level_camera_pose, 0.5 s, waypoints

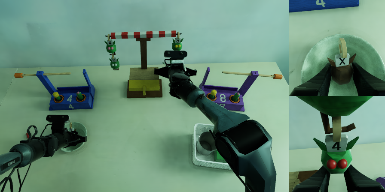R 115 601 558, 4 52 85, 100 1 -5, 23. L -308 724 298, 0 87 50, 100 1 -2, 37. Camera 766, -1 83 56, 100 2 0
R529650389504552585600501495023 L423681324500587550600501498037

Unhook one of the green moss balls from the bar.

R533651389505553585600500495015 L423681325500586550600500498027
